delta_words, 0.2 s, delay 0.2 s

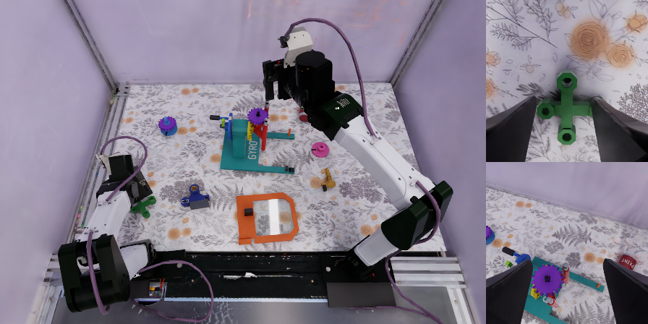R 86 580 604, -32 26 91, 94 0 33, 75. L -367 915 417, -33 82 46, 82 1 57, 56. Camera 965, -1 86 51, 100 1 0

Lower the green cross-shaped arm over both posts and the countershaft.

R right 0 close 1 L left 3 down 17 away 10 tipaway 3 open 1
